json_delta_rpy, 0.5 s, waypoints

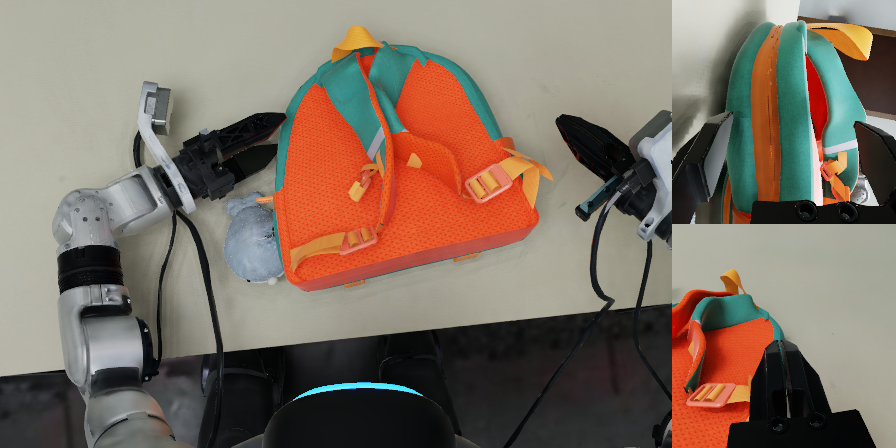R 327 -198 202, 71 63 -31, 67 -74 1, 0. L 354 79 66, 51 -85 -16, 10 -12 99, 82. Camera 115 10 914, 17 0 -99, 1 -100 0

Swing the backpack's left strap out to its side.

{"right": {"position": {"x": -29.2, "y": 61.2, "z": -9.6}, "rotation": {"roll": -1.6, "pitch": 2.8, "yaw": 15.2}}, "left": {"position": {"x": -28.7, "y": 92.4, "z": 47.8}, "rotation": {"roll": 14.2, "pitch": -14.5, "yaw": 7.1}, "grip": 1.00}}
